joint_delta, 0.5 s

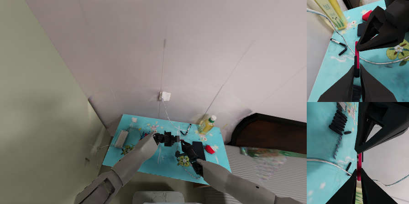R joints -7 -45 62 86 33 -20 -24, 478 -173 97, 89 30 -34, 35 2 94, 9. L joints 15 16 -48 -72 -20 -1 39, 490 -119 97, 18 -76 -62, -95 3 -31, 13. Torso joints -135. Base. Camera 157 61 944, 65 0 -76, 0 -100 1

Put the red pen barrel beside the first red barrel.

R500500500500500500500517 L500500500500500500500487 B500500500
